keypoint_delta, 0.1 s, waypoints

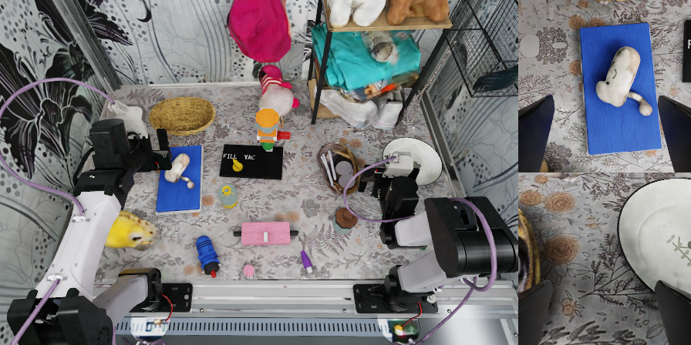R 334 805 455, 13 26 96, 99 -4 -13, 90. L -302 661 447, 2 56 83, 100 -2 -2, 90. Camera 852, -3 86 50, 100 3 0

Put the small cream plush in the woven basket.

L492547510533539438544523502
